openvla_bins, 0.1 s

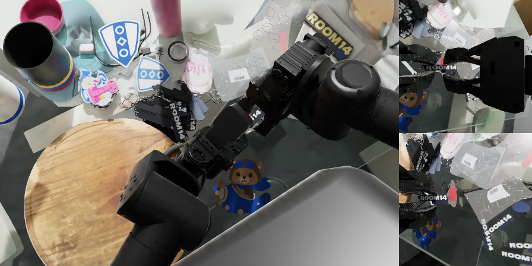R 108 -21 918, -19 36 92, 69 71 -13, 26. L 80 -2 916, 45 -27 85, 69 72 -13, 13. Camera 972, 0 -18 -98

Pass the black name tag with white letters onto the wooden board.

128 128 127 128 128 128 79 128 128 128 128 128 128 0
